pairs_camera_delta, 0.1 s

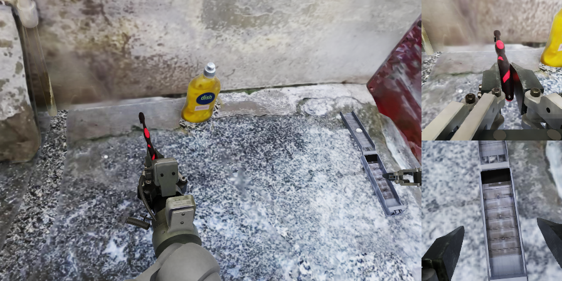R 475 87 1005, -29 6 96, 95 -7 29, 76. L -120 25 804, -30 -61 73, 95 -10 31, 14. Camera 844, 21 -54 -81

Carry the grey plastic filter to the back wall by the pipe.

R: position x=-3 y=-6 z=+11 rotation rx=+3.9 ry=-0.2 rz=+1.0 grip=+1 | L: rotation rx=+0.0 ry=+0.1 rz=-0.1 grip=-13
